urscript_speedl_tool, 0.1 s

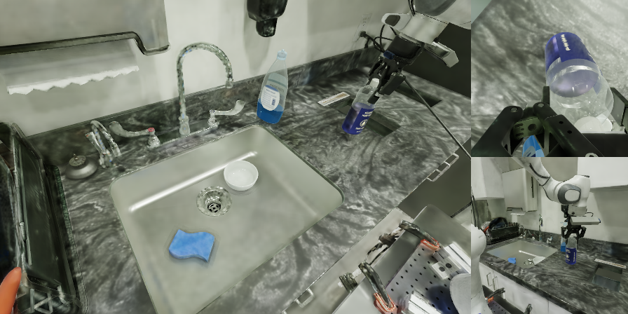R 430 324 618, -19 98 -1, -14 -3 -99, 61. Camera 492, 5 70 71, 100 -8 0

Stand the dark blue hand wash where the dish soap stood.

speedl(in_tool([-0.195, 0.141, 0.058, 0.04, -0.02, 0.00]), a=5)
rq_move(194)
